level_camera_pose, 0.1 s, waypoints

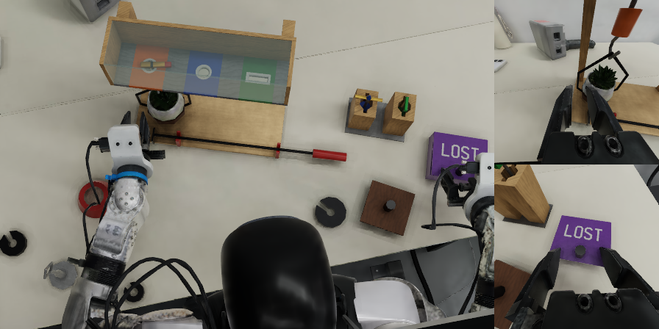R 371 1035 274, -5 68 73, 100 3 4, 57. L -189 999 363, -3 28 96, 100 1 3, 18. Camera 1085, 0 96 27, 100 0 0
R593759318495568573600503504057 L453750341497528596600501503018

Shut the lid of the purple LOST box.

R593761318495569572600502504058 L453750341496529596600501504018
